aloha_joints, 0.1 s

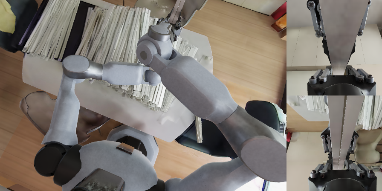R joints -114 -73 104 89 -23 11 -71, 657 12 448, 82 0 -57, 0 100 0, 33. L joints 160 70 -108 -84 -47 -26 -81, 705 11 447, 82 0 57, 0 -100 0, 33. Camera 215 -31 1001, 18 7 -98, 37 -93 0
[2.791, 1.216, -1.878, -1.460, -0.824, -0.455, -1.410, 0.37, -1.991, -1.280, 1.815, 1.546, -0.409, 0.189, -1.239, 0.37]

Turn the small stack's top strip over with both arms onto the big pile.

[2.790, 1.214, -1.880, -1.459, -0.824, -0.456, -1.411, 0.22, -1.989, -1.270, 1.812, 1.567, -0.409, 0.176, -1.243, 0.60]
